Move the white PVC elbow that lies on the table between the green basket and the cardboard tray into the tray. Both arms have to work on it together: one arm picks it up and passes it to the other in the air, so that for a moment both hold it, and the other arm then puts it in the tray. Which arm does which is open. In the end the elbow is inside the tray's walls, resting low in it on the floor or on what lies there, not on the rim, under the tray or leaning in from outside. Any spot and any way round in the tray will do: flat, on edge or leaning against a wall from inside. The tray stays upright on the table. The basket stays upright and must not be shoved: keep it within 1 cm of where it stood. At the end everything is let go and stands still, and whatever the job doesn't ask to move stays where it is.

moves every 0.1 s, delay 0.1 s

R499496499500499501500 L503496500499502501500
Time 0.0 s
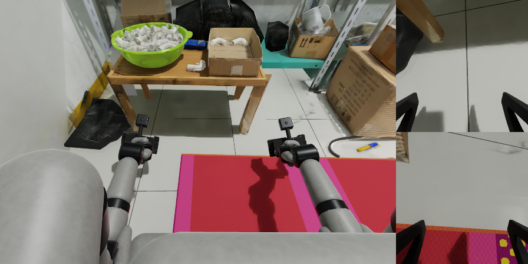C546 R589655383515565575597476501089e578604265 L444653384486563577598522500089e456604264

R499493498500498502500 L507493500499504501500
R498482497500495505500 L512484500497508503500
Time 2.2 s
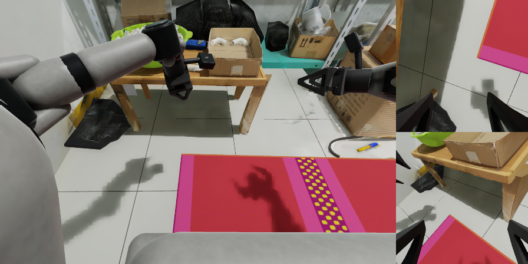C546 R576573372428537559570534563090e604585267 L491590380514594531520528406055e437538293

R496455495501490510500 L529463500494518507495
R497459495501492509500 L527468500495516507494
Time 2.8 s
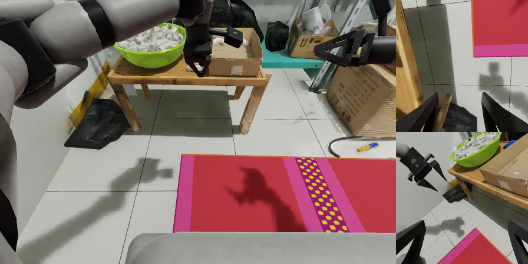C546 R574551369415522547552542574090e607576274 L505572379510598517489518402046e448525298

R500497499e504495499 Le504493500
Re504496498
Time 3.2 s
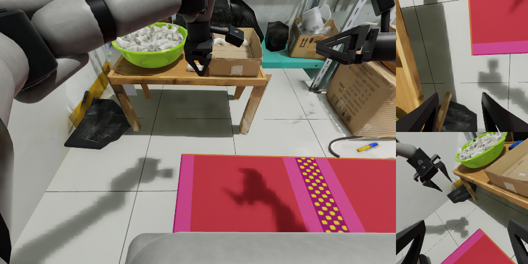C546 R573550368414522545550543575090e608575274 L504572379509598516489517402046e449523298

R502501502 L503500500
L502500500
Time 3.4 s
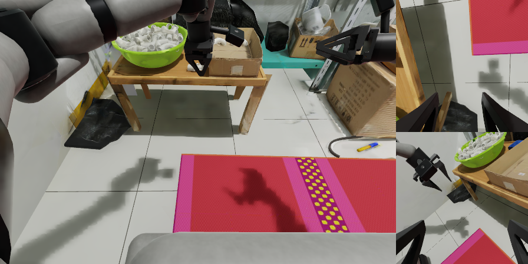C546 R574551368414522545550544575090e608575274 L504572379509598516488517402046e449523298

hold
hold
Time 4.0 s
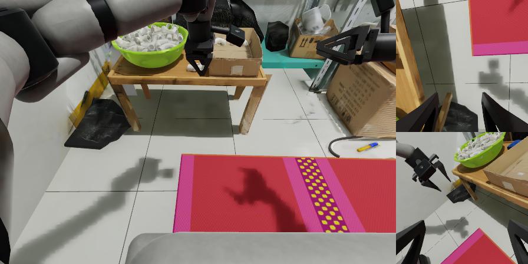C546 R574551369414522546550544574090e608575274 L505572379509598516488517402046e449523299

B518503500
B519503500
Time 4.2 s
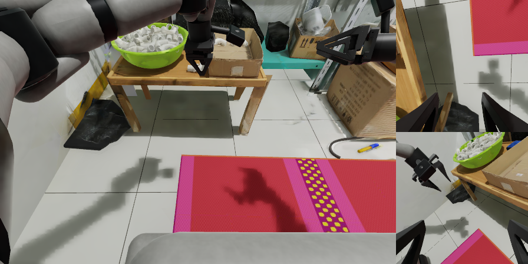C545 R572550371414522547551544574090e605574275 L503571382509598516487517402046e446522302

B519504500
B519504500
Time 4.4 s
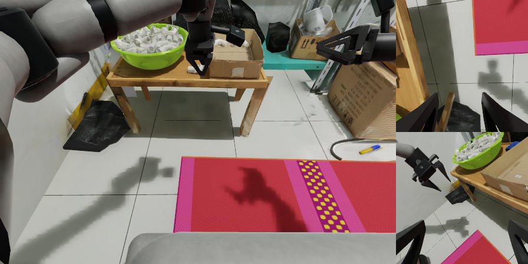C546 R572551371414522546551544574090e606575275 L503572382509598516487517402046e447523301

B519504500
B519503500
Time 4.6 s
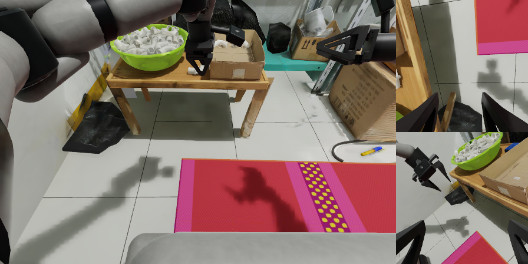C546 R573548371414522546551544574090e606572276 L504569382509598516487517402046e447520302

B519503500
B519503500
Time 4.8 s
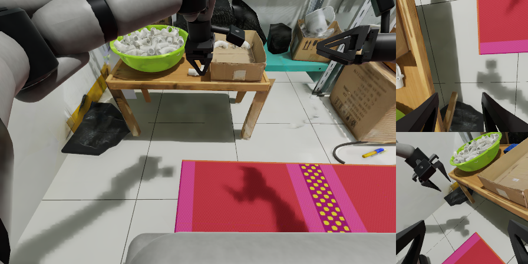C546 R573545372414522546551544574090e607569277 L504566383509598516487517402046e448517303

B519504500
B519504500
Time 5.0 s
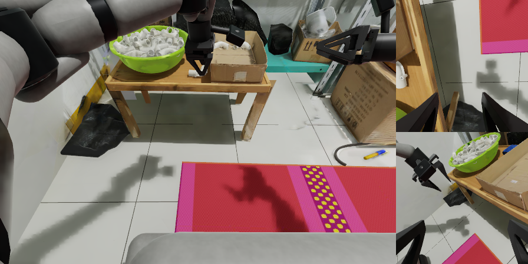C546 R572550370414522546551544574090e606574275 L503571382509598516487517402046e447522301

B519504500
B518503500
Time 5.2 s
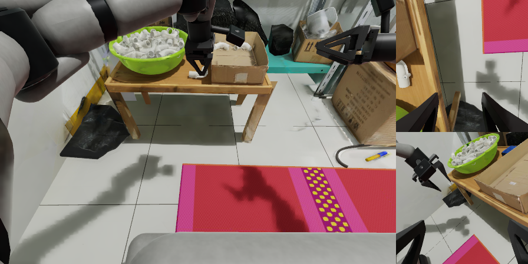C546 R572550372414522546551544574090e606574277 L503572383509598516487517402046e447522303

B518503500
B518503500
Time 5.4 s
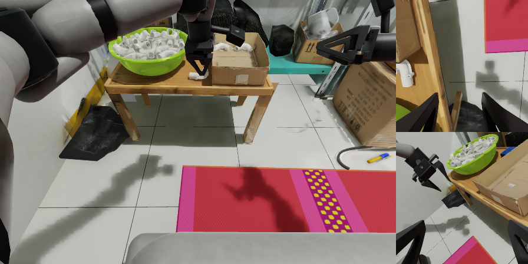C546 R575551368414522546551544574090e610575273 L506572379509598516488517402046e450523298

B519504500
B519504500
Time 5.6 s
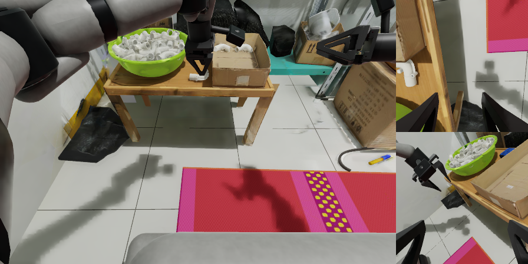C546 R575551369414522546551544574090e609575274 L506572380509598516488517402046e450523299

B519504500
B519504500
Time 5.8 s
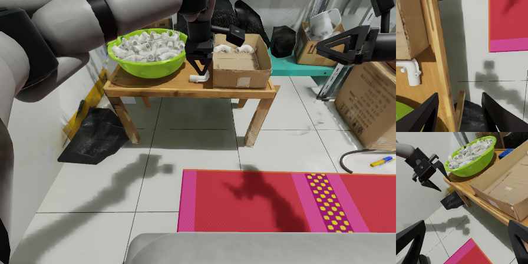C546 R572550370415522547552544573090e604574275 L503571382509598516486517402046e446522302

B519503500
B519503500
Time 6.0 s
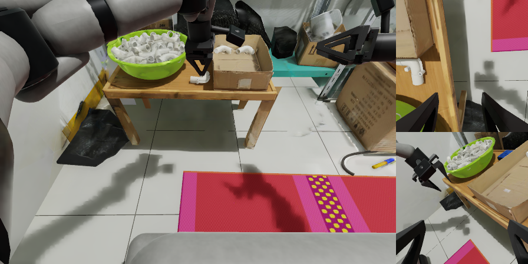C546 R569548367414522546551544574090e602572272 L500570378509598516487517402046e444520298

B519503500
B519504500
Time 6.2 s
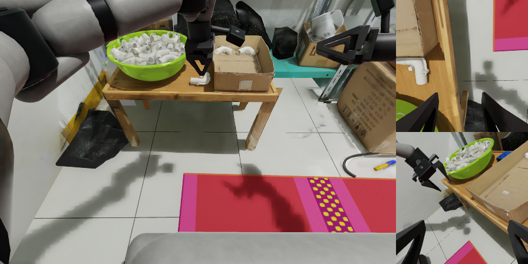C546 R572552372415522547552544573090e604576276 L503574384509598516486517403046e446524304

B519504501
B519504500
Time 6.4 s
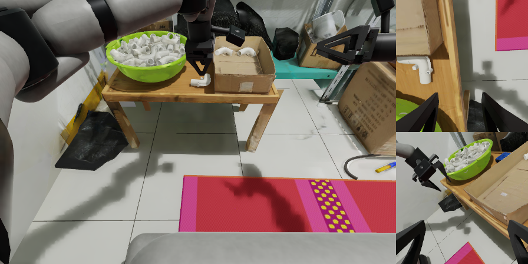C546 R568551372414522547551544574090e601575276 L499572383509598516487517402046e443523303

B519503500
B519503500
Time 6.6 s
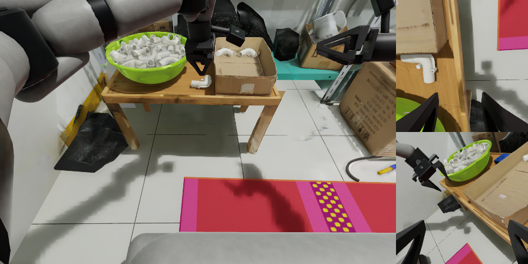C546 R573551373414522546551544574090e606575278 L503572384509598516487517402046e447523304

B518503500
B518504500
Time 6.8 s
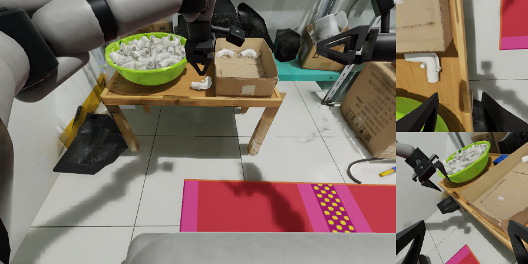C545 R573551372414522547551544574090e606575276 L504572383509598516487517402046e448523303

B518504500
B519504500
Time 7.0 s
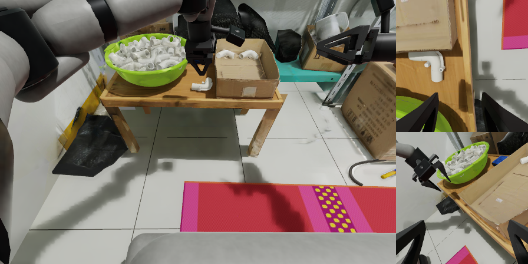C546 R572554375414522546551544574090e606578280 L503575386509598516487517402046e447526305

B519504500
B519503500
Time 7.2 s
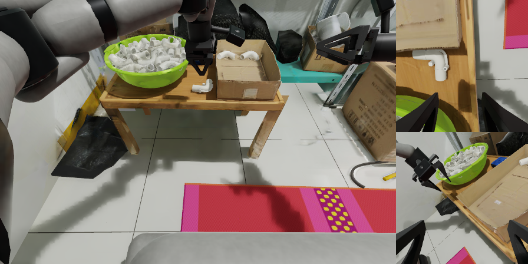C545 R574547373414522547551544574090e607571277 L505568385509598516487517402046e448519304

B519503500
B519503500
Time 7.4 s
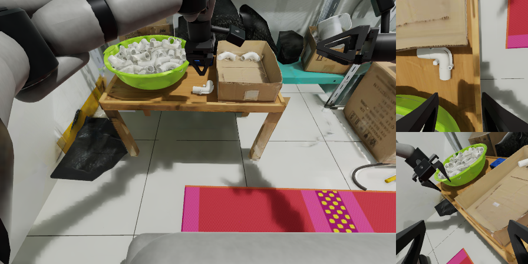C545 R573549372414522547552544574090e606573276 L504570383509598516486517402046e447521303

B519504500
B519504500
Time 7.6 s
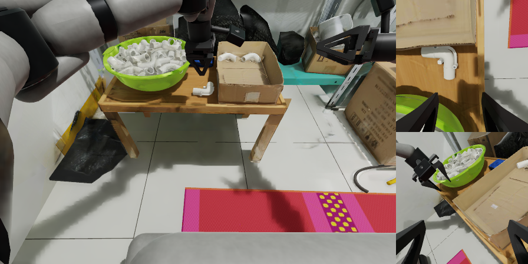C546 R572551374414522547551544574090e605575279 L503572386509598516487517402046e446523306

B519504500
B519504500
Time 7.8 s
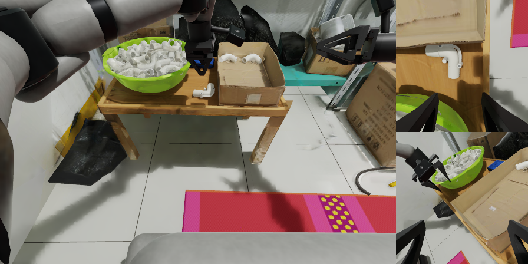C546 R573552373414522546551544574090e607576278 L504573384509598516487517402046e448524304

B514503500
B509502500
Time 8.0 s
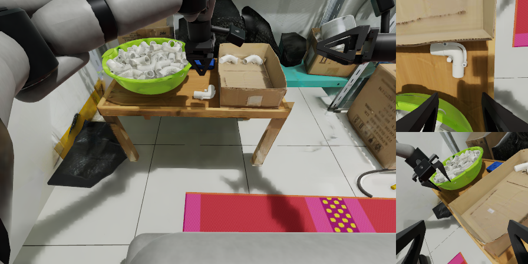C546 R574549371414522547551544574090e607573275 L505570382509598516487517402046e448521302

hold
hold
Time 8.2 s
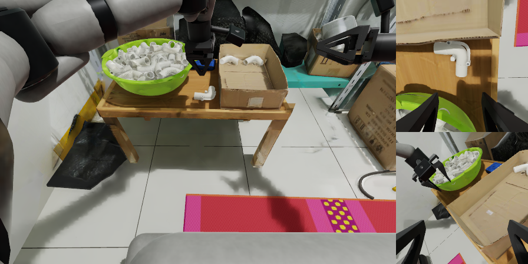C545 R573550371415522548552544573090e605574275 L504571383509598516486517403046e446522303

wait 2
L500509501499500503500
L500517503498501506500
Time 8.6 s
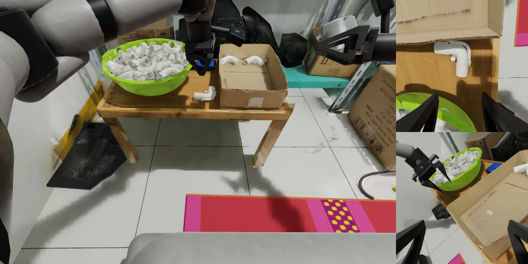C545 R573550371415522548552544573090e605574275 L504572383509598516486517402046e447522304

L501528504497501510500
L501533505495501512500
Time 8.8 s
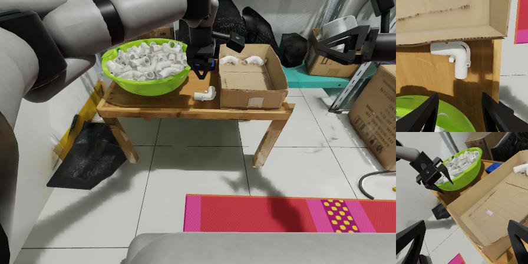C545 R573550371415522548552544573090e605574275 L504576384504599514485515402046e450523305

L502530503495502510500e527500508
L502526503497502508500e522500505
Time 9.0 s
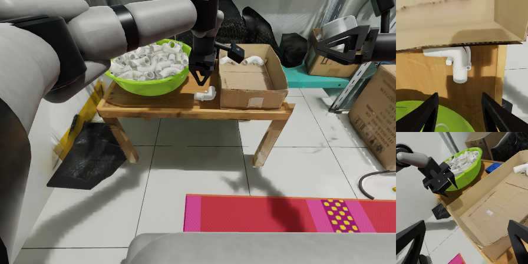C545 R573550371415522548552544573090e605574275 L503583385496599511483510402046e454524307

L500521505499501506500
L499517506500500505500
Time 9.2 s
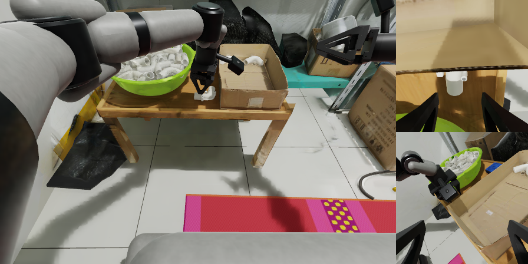C545 R573550371415522548552544573090e605574275 L503589385491599508482506402046e458524308

L497517503
L495517502
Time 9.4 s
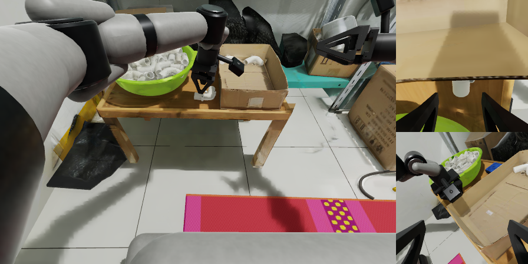C545 R573550371415522548552544573090e605574275 L503591387488599509481507402046e461525308

L493516502
L493512502e502500500
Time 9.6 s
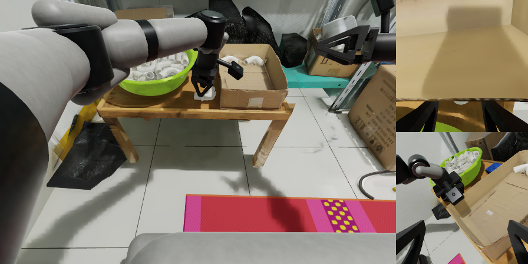C545 R573550371415522548552544573090e605574275 L503593387488599509481507402046e461526309

L495509501e503498500
L497505500
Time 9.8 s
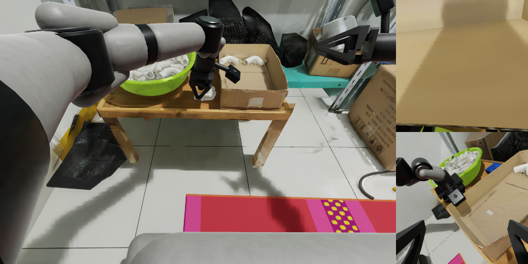C545 R573550371415522548552544573090e605574275 L501597387487599508481506402046e461527309

L500501502
L500503503
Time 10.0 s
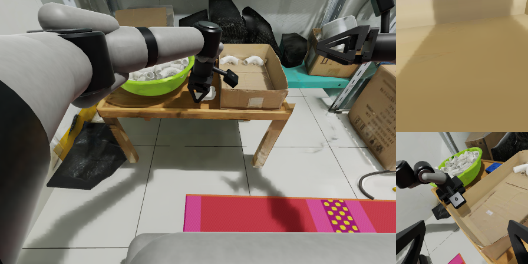C545 R573550371415522548552544573090e605574275 L500598387487599508481505402046e461527309

L498505503
L498504502
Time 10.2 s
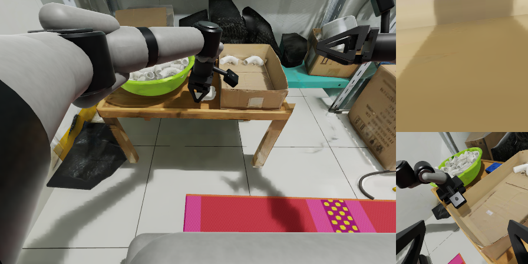C545 R573550371415522548552544573090e605574275 L500598387487599508481506402046e461527309

L499502501500500499492
L499502500500500499492
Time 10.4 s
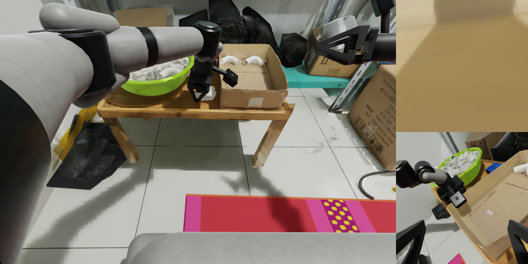C545 R573550371415522548552544573090e605574275 L500599388487599509481506402042e461527309

L499502500500500500485
L500501501500500500485
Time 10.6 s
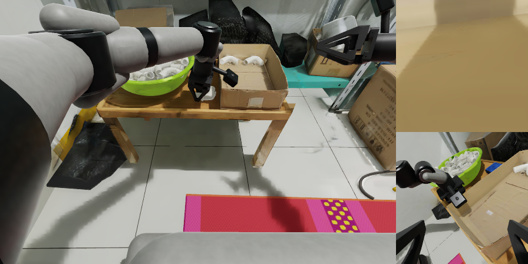C545 R573550371415522548552544573090e605574275 L500599388487599509481506402035e461527309

L500501500500500500485
L499502500500500500485
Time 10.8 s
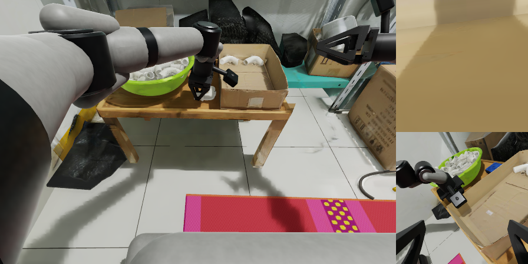C545 R573550371415522548552544573090e605574275 L500599388487599509481506402025e461527309

L500502500500500500492
L500502500500500500492
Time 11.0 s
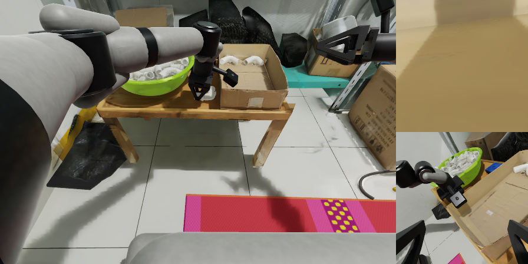C545 R573550371415522548552544573090e605574275 L500599388487599509481506402025e461527309

L500501499500500500492
hold
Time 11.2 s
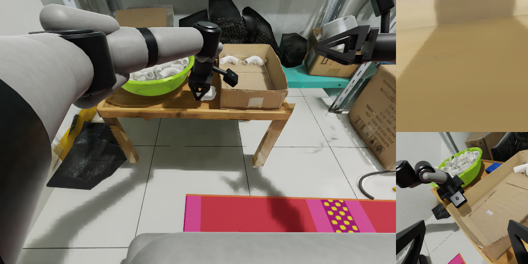C545 R573550371415522548552544573090e605574275 L500599388487599509481506402025e461527309

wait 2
R498499501 L500495499
R496499501500499501500 L500488498
R491498503499498502500 L498474498500500498490
